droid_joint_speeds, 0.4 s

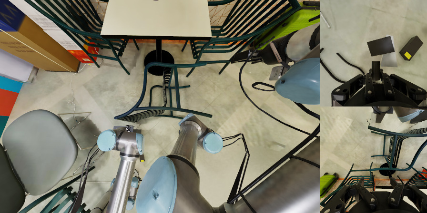R joints 46 -126 111 -96 -71 -42, 375 -362 904, 47 1 -88, -1 100 0, 88. L joints 263 -12 104 -178 -93 -65, -490 243 83, 9 5 -100, 84 -53 5, 29. Camera 76 -3 1250, 23 1 -97, 2 -100 -1

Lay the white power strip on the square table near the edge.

[0.00, 0.00, 0.00, 0.00, 0.00, 0.00, 0.00, -0.55, -0.50, 0.22, 0.56, 0.05, -0.36, 1.00]
